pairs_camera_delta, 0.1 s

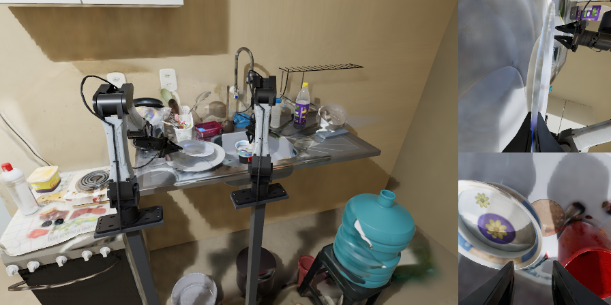R 132 -50 1280, -13 81 57, 68 49 -55, 36. L -226 -17 1083, 87 19 46, 35 -89 -29, 4. Camera 608, 0 -86 -50

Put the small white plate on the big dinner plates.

R: position x=+0 y=+0 z=+0 rotation rx=+0.0 ry=+0.1 rz=+0.0 grip=-1 | L: position x=+6 y=+4 z=+5 rotation rx=+2.3 ry=+2.8 rz=-2.0 grip=-4
